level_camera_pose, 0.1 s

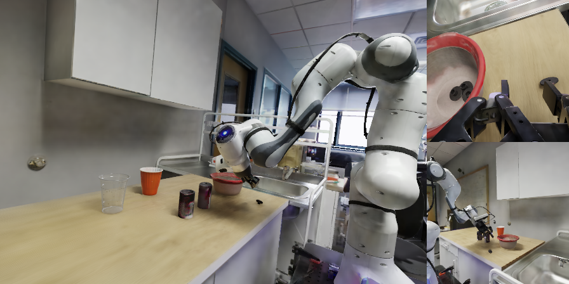R 176 217 891, 40 61 69, 70 28 -66, 46. Camera 464, 1 6 100, 100 -9 0
R544554473540561569570528434046

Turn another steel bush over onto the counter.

R541547482523582552542540419046
